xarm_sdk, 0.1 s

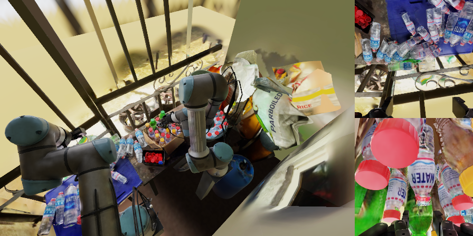R 511 -143 160, 58 48 -66, -64 77 0, 39. L 376 344 552, 49 2 -87, -3 100 0, 87. Camera -161 165 1129, 51 -37 -78, -59 -81 0
right.set_servo_cartesian([510.9, -143.2, 159.7, 179.8, 48.7, -140.4])
right.set_gripper_position(379)
left.set_servo_cartesian([376.3, 344.3, 552.2, 179.7, 29.5, -178.4])
left.set_gripper_position(846)

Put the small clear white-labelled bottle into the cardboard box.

right.set_servo_cartesian([509.7, -143.4, 184.7, 179.7, 48.7, -140.5])
right.set_gripper_position(430)
